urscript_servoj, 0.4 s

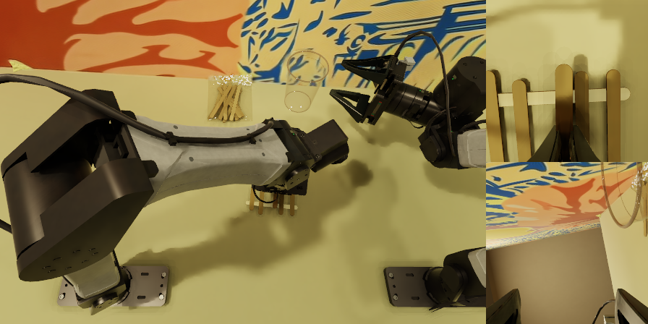R joints 8 94 31 60 -54 99, 352 -121 184, 46 89 -2, -19 7 -98, 64. L joints -62 109 70 -40 -13 -53, 212 -8 28, 29 -7 -95, -14 -99 3, 8. Camera -13 70 587, 43 0 -90, 0 -100 1
servoj([0.1464, 1.6342, 0.5450, 1.0448, -0.9489, 1.7358]) # right
rq_move(90) # right
servoj([-1.0803, 1.8959, 1.2216, -0.6956, -0.2253, -0.9225]) # left
rq_move(233) # left

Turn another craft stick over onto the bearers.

servoj([-1.0807, 1.8914, 1.2035, -0.6945, -0.2369, -0.9188]) # left
rq_move(244) # left
